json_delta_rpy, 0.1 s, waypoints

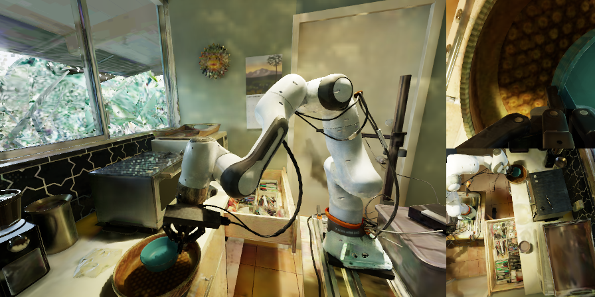R 507 388 86, 22 14 -96, 85 46 26, 3. Camera 202 768 495, 36 -91 -21, -93 -36 -4

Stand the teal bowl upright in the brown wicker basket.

{"arm": {"position": {"x": 9.3, "y": 3.6, "z": -38.0}, "rotation": {"roll": -0.4, "pitch": -0.8, "yaw": -1.2}, "grip": 0.00}}
